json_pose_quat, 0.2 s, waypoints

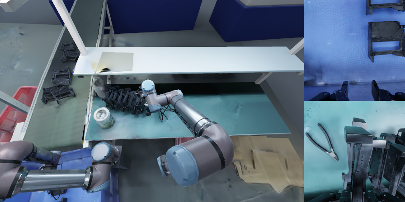R 420 -12 188, 31 -4 -95, 11 99 -1, 18. L -130 760 -218, 17 0 -99, -15 99 -3, 45. Camera -127 -23 1032, 53 -1 -85, 3 -100 2
{"right": {"position": [0.420, -0.012, 0.188], "rotation": [0.160, 0.052, 0.986, -0.011], "gripper": 0.018}, "left": {"position": [-0.130, 0.760, -0.218], "rotation": [0.085, -0.075, 0.993, -0.008], "gripper": 0.045}}

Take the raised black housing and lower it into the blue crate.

{"right": {"position": [0.414, -0.010, 0.247], "rotation": [0.162, 0.051, 0.986, -0.010], "gripper": 0.000}, "left": {"position": [-0.093, 0.733, -0.147], "rotation": [0.087, -0.075, 0.993, -0.008]}}
